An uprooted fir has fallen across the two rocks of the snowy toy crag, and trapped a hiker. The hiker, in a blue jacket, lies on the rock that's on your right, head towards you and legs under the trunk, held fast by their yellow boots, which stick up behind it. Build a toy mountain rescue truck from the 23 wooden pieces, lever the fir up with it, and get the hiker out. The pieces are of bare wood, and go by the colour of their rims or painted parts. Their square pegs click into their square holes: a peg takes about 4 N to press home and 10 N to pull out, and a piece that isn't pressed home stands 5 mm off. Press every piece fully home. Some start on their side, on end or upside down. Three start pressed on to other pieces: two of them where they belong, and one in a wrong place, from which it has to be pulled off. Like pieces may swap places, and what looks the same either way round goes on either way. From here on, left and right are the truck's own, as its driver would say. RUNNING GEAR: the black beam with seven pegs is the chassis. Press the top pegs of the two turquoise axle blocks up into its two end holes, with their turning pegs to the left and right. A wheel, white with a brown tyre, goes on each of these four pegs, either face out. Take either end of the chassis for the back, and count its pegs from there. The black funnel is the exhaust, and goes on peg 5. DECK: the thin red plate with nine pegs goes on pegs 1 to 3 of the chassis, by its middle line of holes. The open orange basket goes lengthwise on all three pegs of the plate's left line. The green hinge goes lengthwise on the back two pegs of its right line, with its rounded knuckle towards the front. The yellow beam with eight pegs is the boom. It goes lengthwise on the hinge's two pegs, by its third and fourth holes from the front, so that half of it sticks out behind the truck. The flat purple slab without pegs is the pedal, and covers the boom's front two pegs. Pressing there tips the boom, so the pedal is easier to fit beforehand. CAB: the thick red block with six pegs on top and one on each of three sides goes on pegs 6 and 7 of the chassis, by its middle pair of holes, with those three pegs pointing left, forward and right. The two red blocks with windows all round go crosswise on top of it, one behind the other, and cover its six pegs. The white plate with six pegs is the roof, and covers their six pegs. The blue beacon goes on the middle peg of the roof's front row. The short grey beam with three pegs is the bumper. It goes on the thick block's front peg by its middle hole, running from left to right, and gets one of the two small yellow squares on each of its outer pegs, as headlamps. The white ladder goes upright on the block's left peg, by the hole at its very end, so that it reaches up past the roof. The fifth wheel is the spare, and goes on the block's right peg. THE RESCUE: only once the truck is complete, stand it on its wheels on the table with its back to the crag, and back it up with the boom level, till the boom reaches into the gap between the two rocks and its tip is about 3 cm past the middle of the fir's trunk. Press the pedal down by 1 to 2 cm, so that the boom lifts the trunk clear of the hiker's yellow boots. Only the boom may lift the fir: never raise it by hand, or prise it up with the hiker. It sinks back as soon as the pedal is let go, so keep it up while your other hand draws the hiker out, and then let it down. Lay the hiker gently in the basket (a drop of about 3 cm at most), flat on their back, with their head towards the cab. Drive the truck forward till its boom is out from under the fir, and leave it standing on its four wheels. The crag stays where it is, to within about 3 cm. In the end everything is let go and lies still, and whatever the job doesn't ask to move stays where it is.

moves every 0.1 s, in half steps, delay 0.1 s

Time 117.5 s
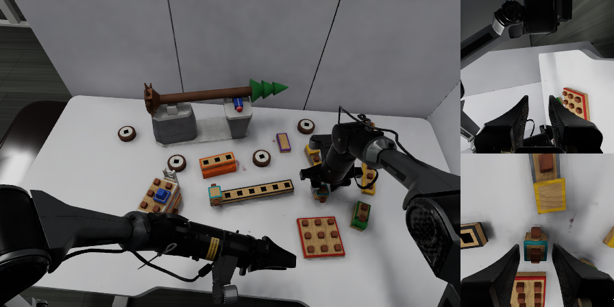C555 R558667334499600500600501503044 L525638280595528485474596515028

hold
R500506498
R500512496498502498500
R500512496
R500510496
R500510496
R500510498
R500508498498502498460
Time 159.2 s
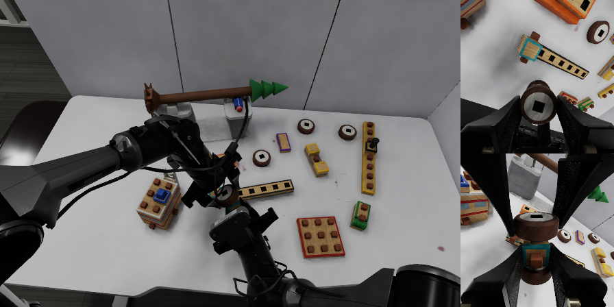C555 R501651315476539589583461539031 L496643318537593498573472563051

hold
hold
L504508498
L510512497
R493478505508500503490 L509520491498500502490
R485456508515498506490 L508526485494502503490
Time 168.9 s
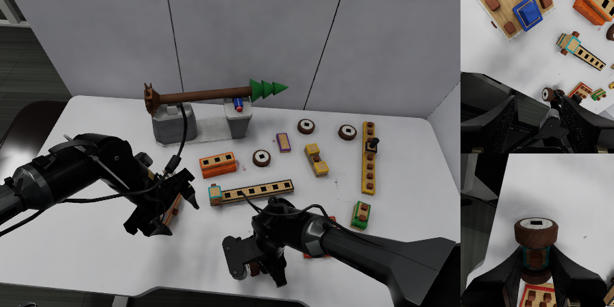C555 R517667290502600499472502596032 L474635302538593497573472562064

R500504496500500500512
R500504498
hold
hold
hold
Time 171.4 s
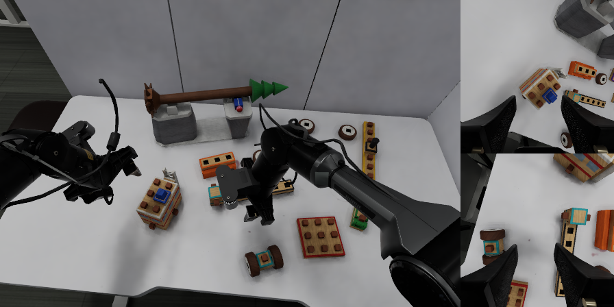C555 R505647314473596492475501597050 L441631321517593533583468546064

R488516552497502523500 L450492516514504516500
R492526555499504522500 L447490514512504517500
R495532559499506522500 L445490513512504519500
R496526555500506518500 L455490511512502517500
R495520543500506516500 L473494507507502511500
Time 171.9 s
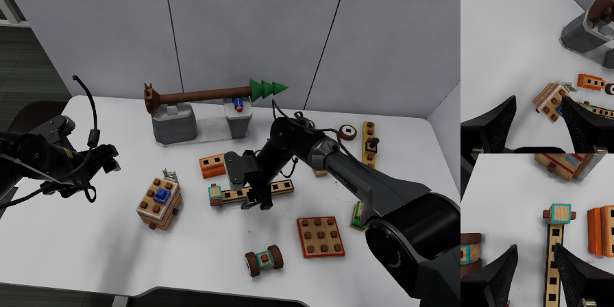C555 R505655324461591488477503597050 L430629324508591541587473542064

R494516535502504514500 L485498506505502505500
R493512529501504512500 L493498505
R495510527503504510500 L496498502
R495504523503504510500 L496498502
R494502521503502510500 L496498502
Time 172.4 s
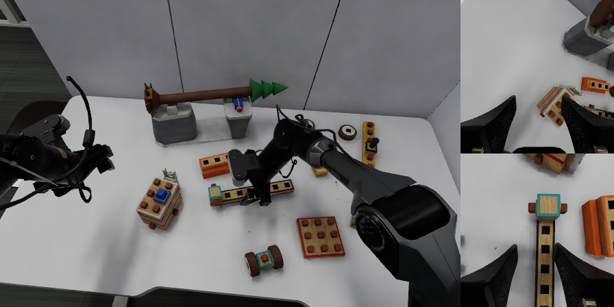C555 R505661329456589488480503598050 L428629324506590543588475541064

R496502521503502508500
R496502521503502508500
R496502521503504508500
R496496519503504508500
R496490517503502508500
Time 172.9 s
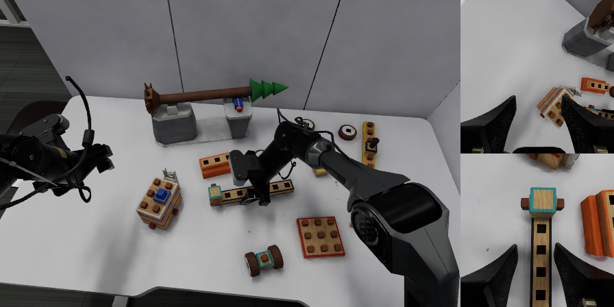C555 R505665331454588488481503598050 L428629325506590543588475540064

R495486513505502505500
R495486513505500505500
R497486510503500506500
R497486508
R497488506
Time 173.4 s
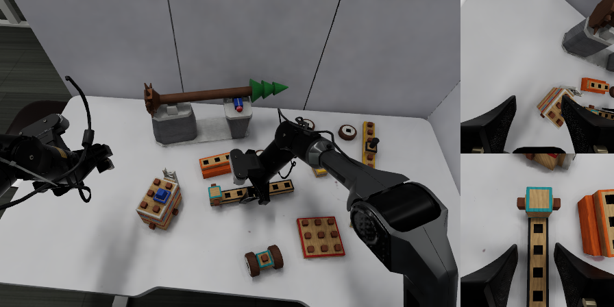C555 R504664332453588490481502598050 L428629325506590543588475540064

R498492502
R500496500
hold
hold
hold
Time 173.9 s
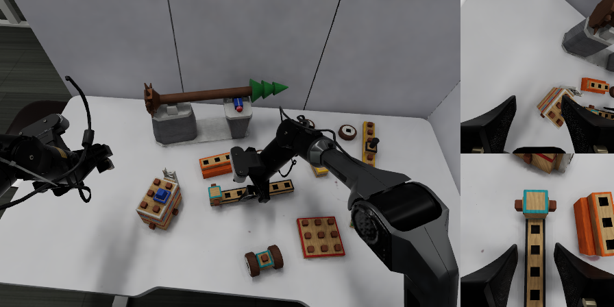C555 R504664333452587490481501598050 L428629325506590543588475540064

hold
R492512497500500500495
R485522496500500500495
R481528496
R481530496
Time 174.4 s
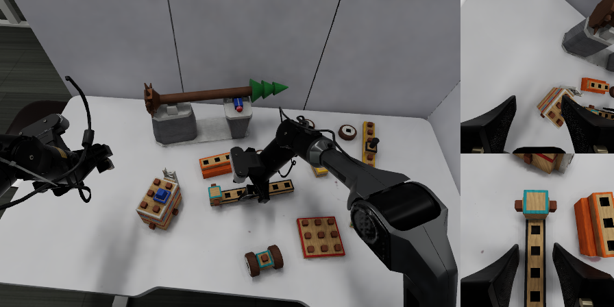C555 R504664333451587490481501598046 L428629325506590543588475540064

R483528494
R485524494
R487524493
R489522493
R491522493
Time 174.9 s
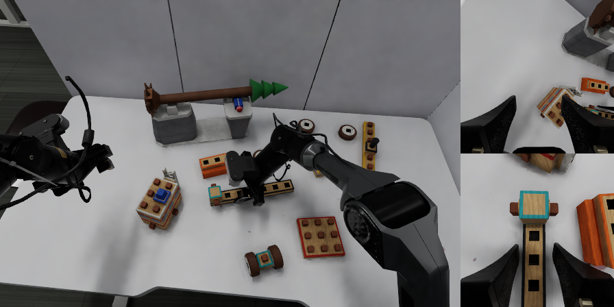C555 R501668332451587490481501598046 L428629325506590543588475540064

R491522495
R491520495
R493516495
R495512495
R495510495
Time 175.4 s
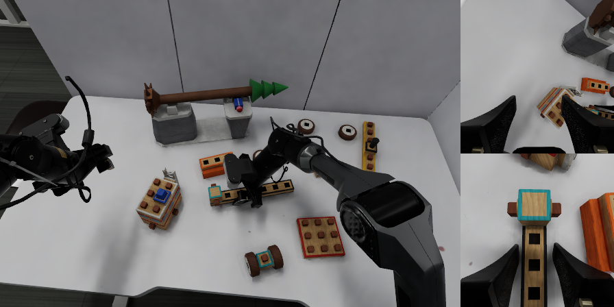C555 R500670332451587490481501598046 L428629325506590543588475540064

R495510495
R498508496
R500506496500500498460
R500504498500500498460
R500502500500500500470
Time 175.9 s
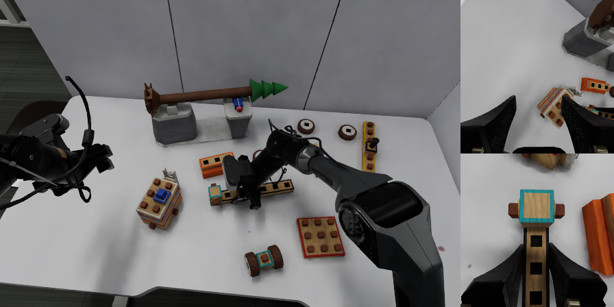C555 R500671332451587490481501598031 L428629325506590543588475540064

R500500500500500500470
R500502500500500500470
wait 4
R500478500 L515500520500504504507
R500458500 L529500539499508506507
R516440502502504498490 L545500559499512508500
R531424506505508493490 L557500570501512510500
R540420511509510493490 L556502566501512510500
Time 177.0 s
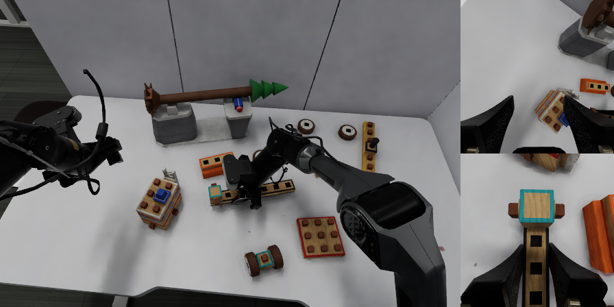C555 R501666331452587490483501598031 L433629332504590542592480535071

R556426512511514491490 L560506563503512510500
R572434512511518487490 L566510561503512508500
R580438513512522484490 L572510562503512508500
R582438512514524484490 L575514558503512508500
R584438510516524486490 L577516553505512507500
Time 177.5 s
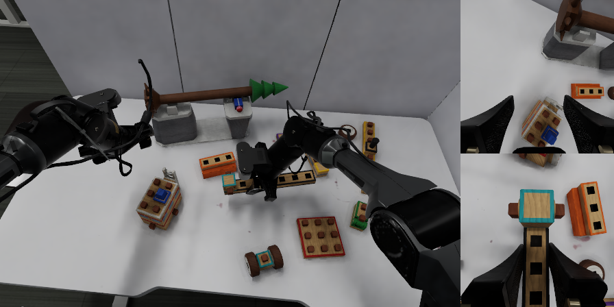C555 R511656332459591499491497600031 L444631343502590544595486526071

R584440510516524486490 L578518549505510507500
R586440508516524486490 L582518545505510507500
R585442506518526486490 L585520540505512507500
R585442504518526486490 L585522538505512507500
R587444500520526485490 L586524532507512505500
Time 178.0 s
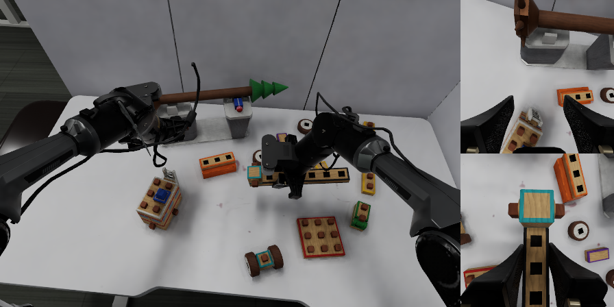C555 R528646331470594513507488599031 L461635353501588547598491515071

R586444498521526487490 L586526528507510505500
R586444496521526487490 L587526524507510505500
R586444492521526487490 L589528520507512505500
R585446490523526487490 L590528515506512503500
R587446488523526487490 L590530513506512503500
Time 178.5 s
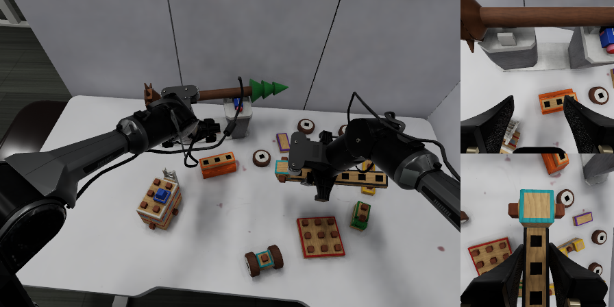C555 R542638328480594526519478596031 L476640357501587550600495507071

R581448486523524487490 L592530509508510503500
R577452485521524487490 L591532505508510503500
R573454485521522489490 L591532501508510503500
R552464494515516492490 L590534497508512501500
R530472502512510497490 L590534493508512501500
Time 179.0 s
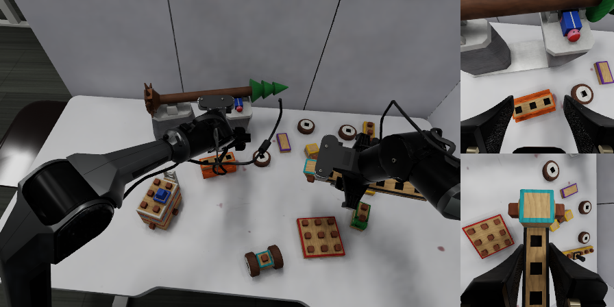C555 R557631323493592538531466589031 L495648358503584554600499497071

R515478506510506497490 L590534491508512501500
R513482507508504499490 L587536490508510501500
R511482507508504499490 L583534486508510499500
R511480507508504499490 L573532485506508499500
R509484505506502499490 L561526487506508499500
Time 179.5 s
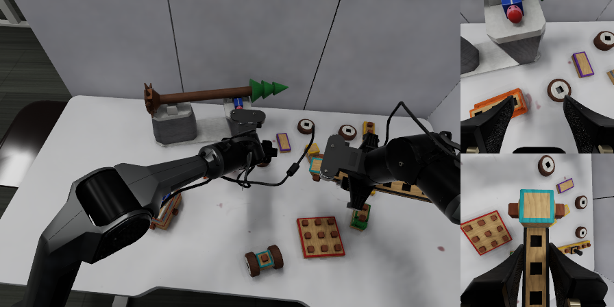C555 R558630323494592540532464588031 L510655357506581558599500489071

R506490503 L546526497504506500500
R502494504 L533526504
R500496504 L525524509
R500496502 L521520508
R500496502 L519518506502500498500
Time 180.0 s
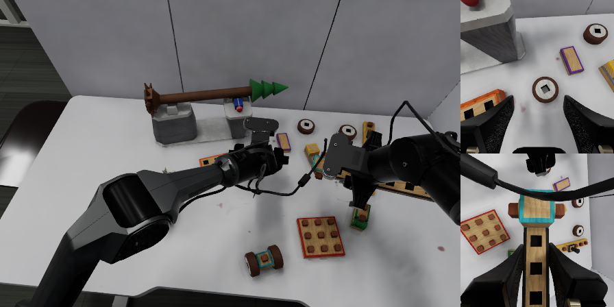C555 R558629323494591541532463587031 L517660357508580559599501485071

L517516504
L517516504502502498500
L517516504
L515512504
L512506503
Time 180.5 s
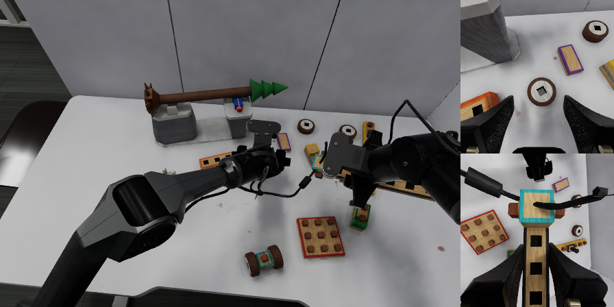C555 R559628324494591542533462587031 L519664358509580559599501484071

L510504501
L508502501
L506502499
L506502499
L506502499
L506502499
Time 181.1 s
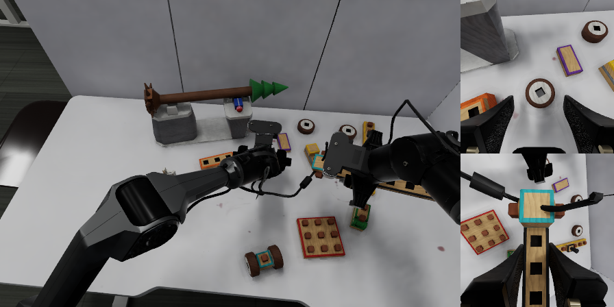C555 R559628324494591542533462587031 L520664358509580559599500484071

L504502498
hold
hold
hold
hold
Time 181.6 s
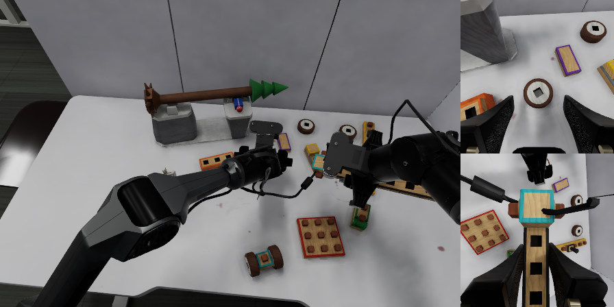C555 R559628324494591542533462587031 L520664358510580560599500484071

hold
L499512510502500502494
L500520518502500502494
L499524522
L498520520
L498514520
L498512520
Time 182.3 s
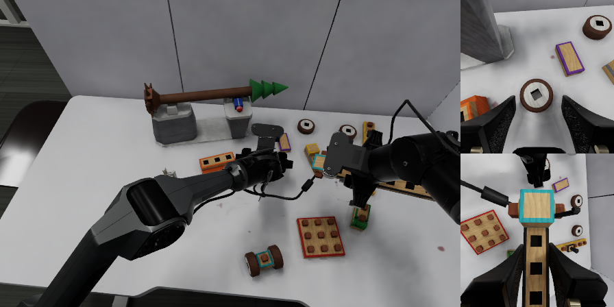C555 R559628324494591542533462587031 L521669360509579560599501484066

L498512520
L498510516
L498508514
L500508514
L499506512
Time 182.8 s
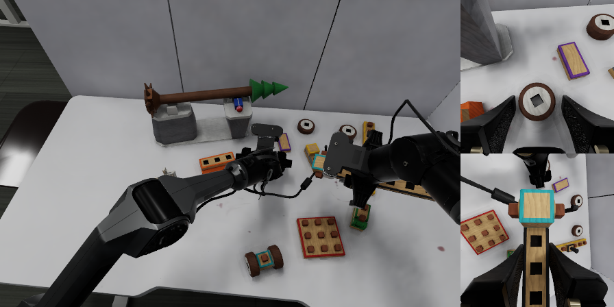C555 R559628324494591542533462587031 L522671362509579560599501484066

L497504510
L497500508
L497498508
L497498506
L497500506
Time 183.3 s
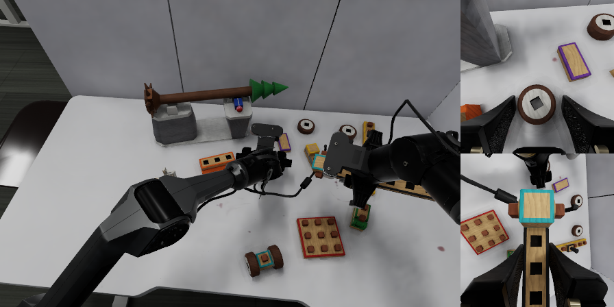C555 R559628324494591542533462587031 L522671363509579561599501484066

L498500504498500498460
L498500502498500498460
L500500500500500500460
L500500500500500500460
L500500500500500500460
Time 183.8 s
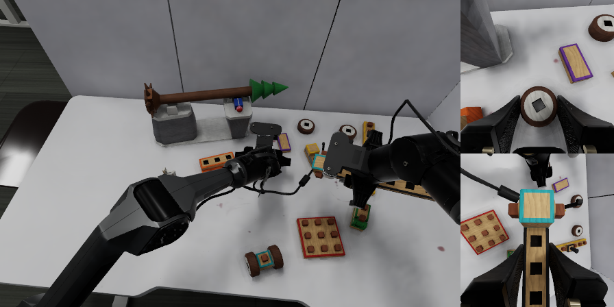C555 R559628324494591542533462587031 L521671363509579560599501484051

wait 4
R488506503504496500490 L494480499496500500490
R477512507508490499490 L487460495494502503490
R465516510514484498490 L474440485486506504490
R461520511516482498490 L461422478478508503490
R465520508514484498490 L459426477478508501490
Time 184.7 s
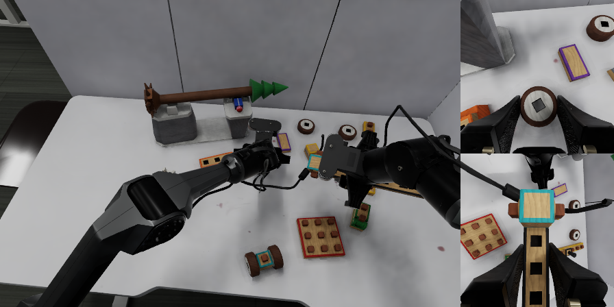C555 R556629325492589545529458586031 L520667362510582556598501481051

R459520509516480498490 L460432467476514499490
R451522508520476498490 L463434456474518499490
R453522508520478498490 L469440455474520499490
R448520504522476499490 L476436450477522495490
R444520501524474499490 L478432446477526491490
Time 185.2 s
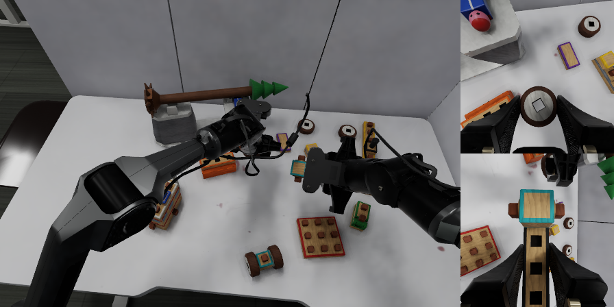C555 R547633326486583554518448584031 L513652357517590540596495472051

R447518498522476497490 L482442450481524490490
R445516496522476499490 L486438449482526488490
R443516493524474501490 L487434445484528486490
R449514492522478501490 L490442449486526488490
R444514490526476501490 L494450446488524485490
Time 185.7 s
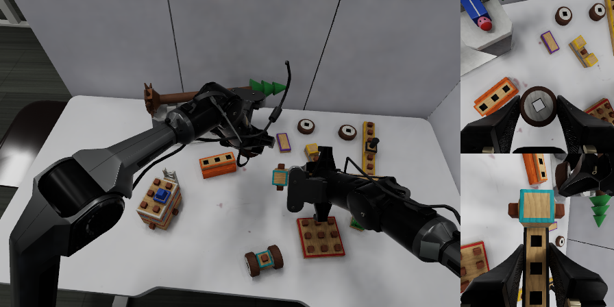C555 R537637326477574563503436576031 L510639348531592525589482458051

R436514489529474505490 L497458442490524485490
R431516492533470504490 L497474456493518489490
R429516496535470506490 L499484474495510495490
R445520525537478504490 L498492486
R461520545533488506490 L497496490
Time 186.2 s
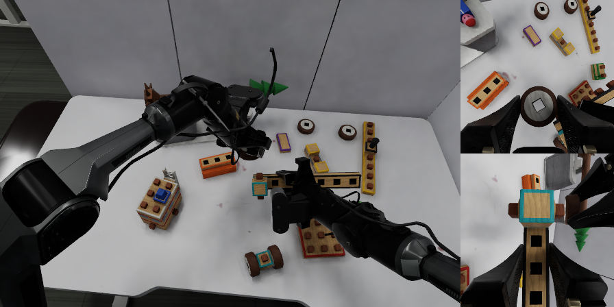C555 R525638325462558572491420560031 L510633341540590517582474449051

R473518547527494505490 L497496490
R489516544519500504490 L497496490
R499514542515502504490 L497496492
R503510540513504505490 L498498496
R502510532510504503490
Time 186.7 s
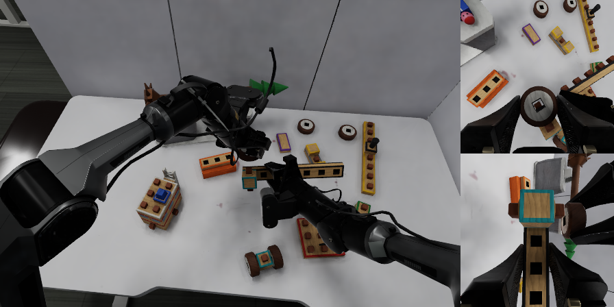C555 R521642334458545579491412546031 L510632340540590516581473448051

R499508526508502503490
R501508522506502501490
R503508522504502504490
R502510520504502502490
R500510520506502501490
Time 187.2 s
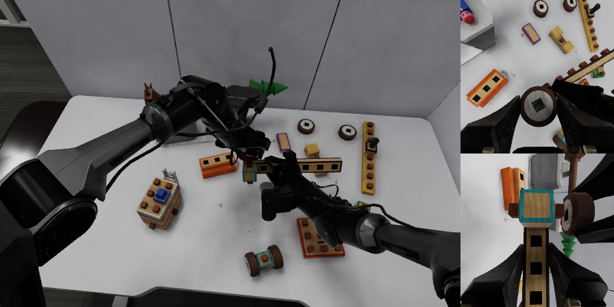C555 R522643339459542581492410543031 L510632340540590516581473448051

R498508514
R499506508
R500504504
R500504504
R500504502
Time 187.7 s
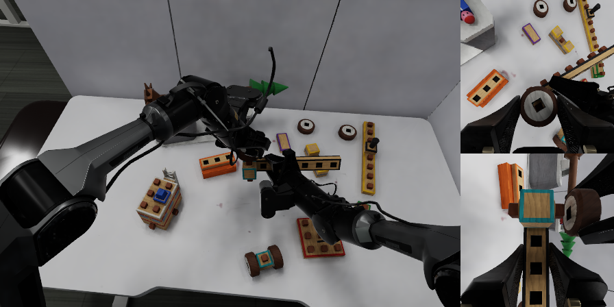C555 R521644340459540582492409541031 L510632340540590516581473448051

R500504502
R500504502
hold
hold
hold
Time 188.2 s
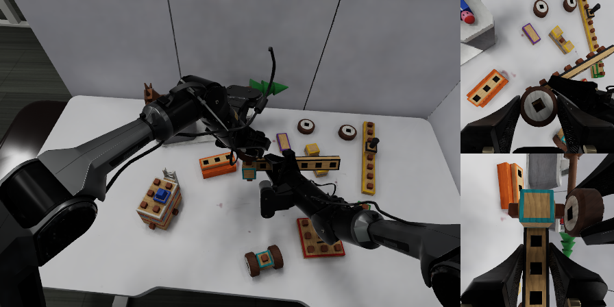C555 R521644341459540582492409540031 L510632340540590516581473448051

hold
L500504496
L497508494
L501508494
L506504497
L508500499
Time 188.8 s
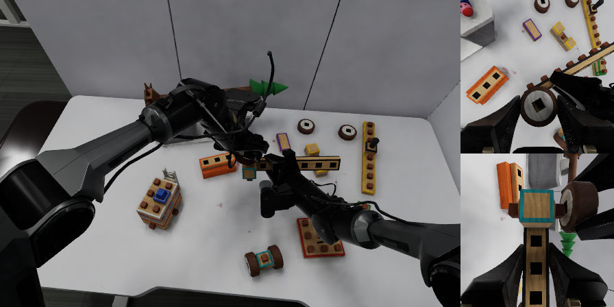C555 R521644341459540582493409540031 L509634339539591515582473449051

L506500501
L506500499
L506498499
L506500499
L508500499
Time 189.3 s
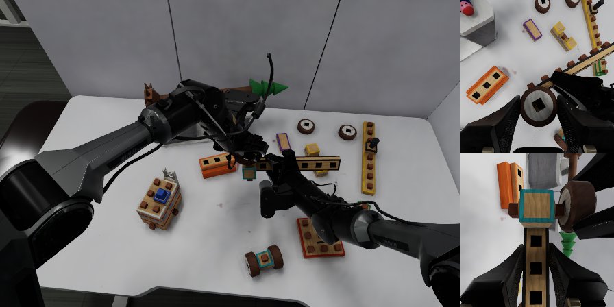C555 R521644341459540582493409540031 L508634339539591516582473449051

L508500499
L508500499
L506502499
L502504500
L500504498
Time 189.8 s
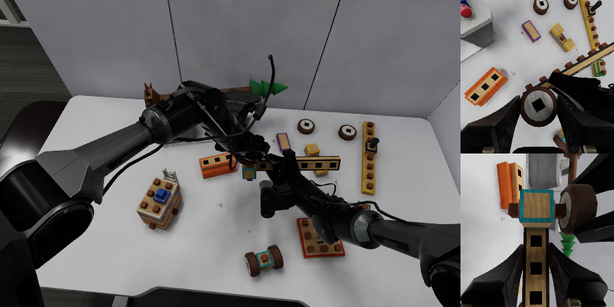C555 R521644341459540582493409540031 L509634339540590516581473448051

L500504498
L500504498
L500504498
hold
hold
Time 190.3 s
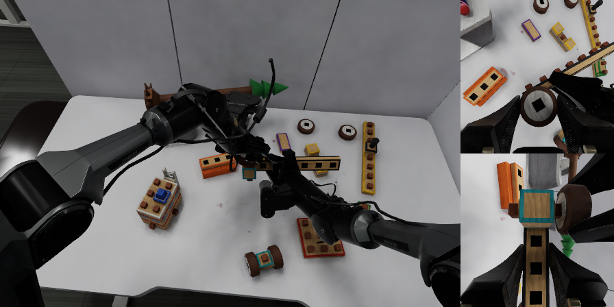C555 R521644341459540582493409540031 L509635339540590516581473448051

hold
hold
L500506498
L502512496
R497470510509502507490 L498530484495502505490
R494440519518502514490 L492544471487504512490
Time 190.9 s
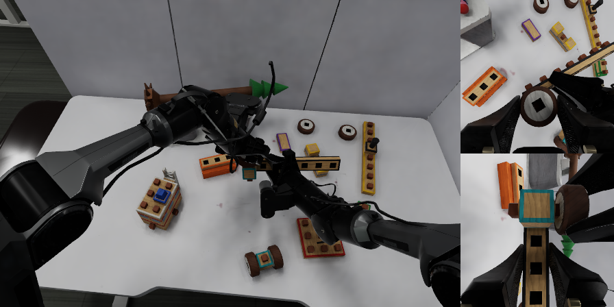C555 R521645340459540582492409540031 L509636338540590517581473449051

R494438521518502516490 L492544471487504512490
R493422525522504519490 L488552465484506514490
R493406529527504523490 L485560459480506516490
R493410527527504521490 L487556461480506516490
R495412527525504521490 L488554463482504516490
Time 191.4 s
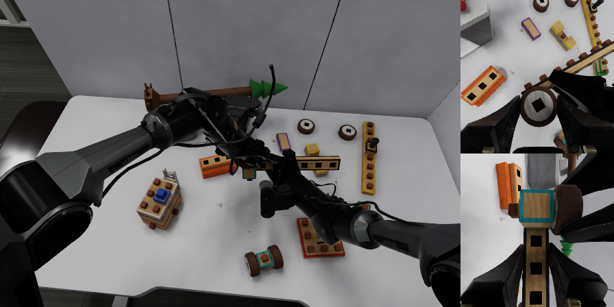C555 R521644341459539582493408539031 L510636338540590517581473449051

R493412527525504521490 L486554463482504516490
R495414527525504521490 L488554463482506516490
R494434519518504516490 L489542473485504512490
R496450515514502512490 L491532479489504509490
R495466509509502509490 L492522487493502507490
R495466509509502509490 L492522487493502507490
R497474506507500507490 L495516491493502505490
R496482504505500505490 L495512495495500505490
R496488502502500504490 L496508498496500504490
R496492500 L496506500498500502490
R498498498500500502490 L498502502
R498502496498500500490 L498500504500500500490
R498508496 L499496506
R497512494496498498490 L499494508502498500490
R497510494 L499496508
R497510494 L499496508
R497510494 L499496506
R497510494 L499496506
R497510494 L499496506
R498510496 L499496506
R500510496 L499496506
R500508496 L499498506
R500508496 L501498506
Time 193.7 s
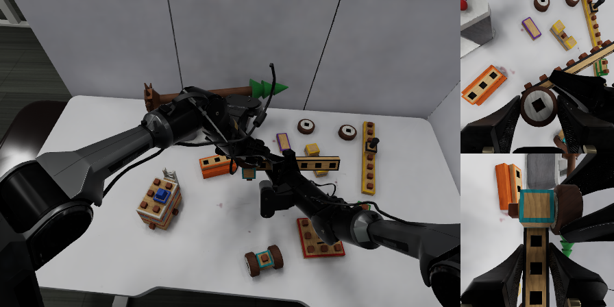C555 R521644341458539582494408540031 L509636338540590516582473449051

R500508498 L501498506
R500508496 L500498504
R500506498 L500496504
R500506498 L500496504
R500506498 L500498504
R500506498 L500498504
R500504498 L500498504
R500504498
R500504498
R500504498
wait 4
L502498502500500498515
L502498500500500498515
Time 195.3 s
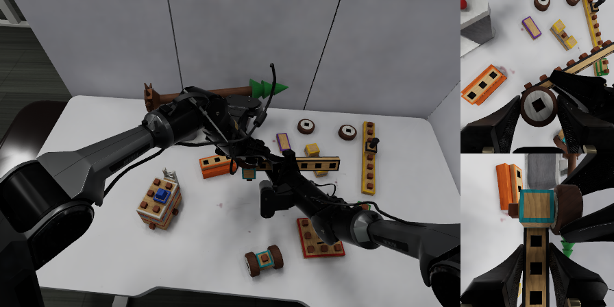C555 R521644340458539582494409540031 L509636338540590516582473449052

L500498502502500500512
R500496500
R498490502 L497502494
R498490504 L497502494
R500492504 L497502494
R511510509 L490486501502500502500
R520528514503502506490 L483468506506500501500
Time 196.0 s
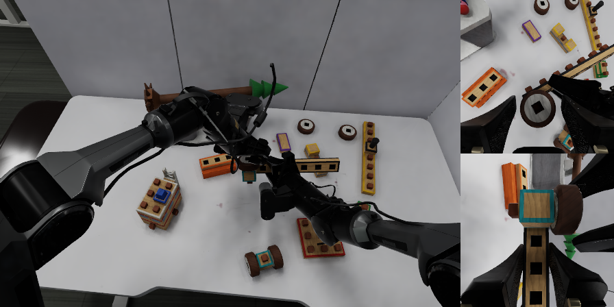C555 R521646340459541581492409541031 L510636339540590518582473449065

R524526515497508510490 L479450527516498498500
R524518513492512515490 L480434549528498495500
R517506510492512515490 L484440550528498495500
R511490507490514519490 L484438554532498494500
R506478503487516524490 L485432556534498494500
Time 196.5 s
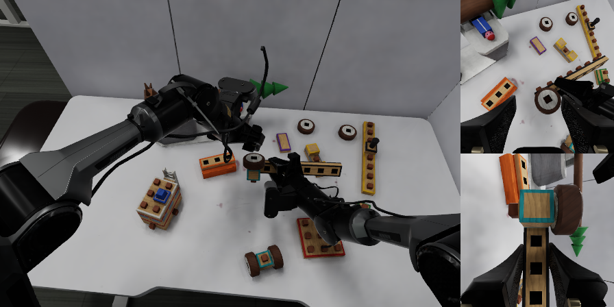C555 R524650342460541582500410544031 L506628345541587528582479447065

R504472504485518524490 L485432556534498494500
R504460502485520526490 L481424557536498494500
R502452502485520528490 L478420555538498494500
R502454500487518528490 L480424551536498494500
R502454498485518530490 L475420547538498496486
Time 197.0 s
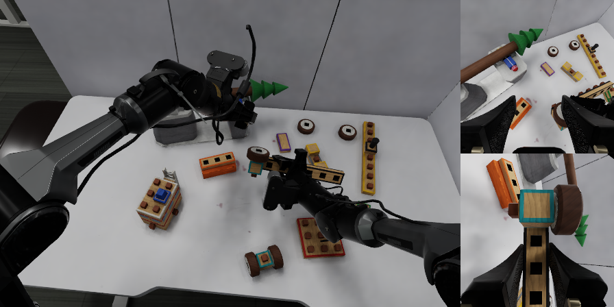C555 R525645341463544582520418553031 L502615357543576549583489445065

R500452496483520530490 L471418546540498497486
R500456496485518528490 L472426538536498498493
R498454496485518530490 L468426532538500498500
R495454495484518532490 L463426529538500499500
R496460496485516528490 L468440522532500500500
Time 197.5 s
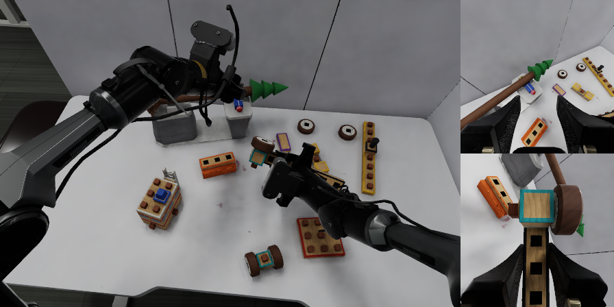C555 R525639339464547581540430559031 L496600365544561566583502444051

R493458495483516530490 L466436516536500502500
R491456493482518532490 L459432511541502503500
R493462495487514526490 L468446506532502502500
R491460495485516530490 L466442498534502502500
R489458493482518534490 L463438490541504503500
